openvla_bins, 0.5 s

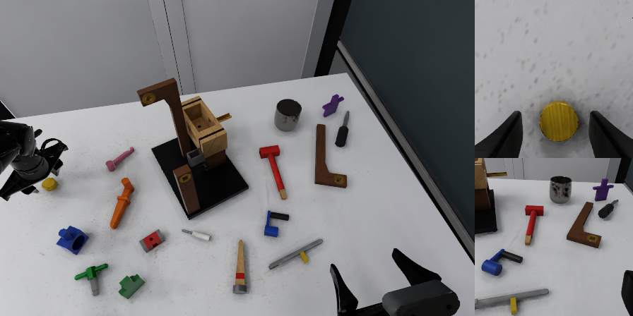R 212 175 473, -20 -56 80, 97 -21 10, 104. L -478 53 712, -30 40 87, 51 -70 50, 51. Camera 646, 0 -58 -81

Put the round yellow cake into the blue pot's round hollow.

128 128 128 128 128 128 253 127 130 132 128 128 128 121
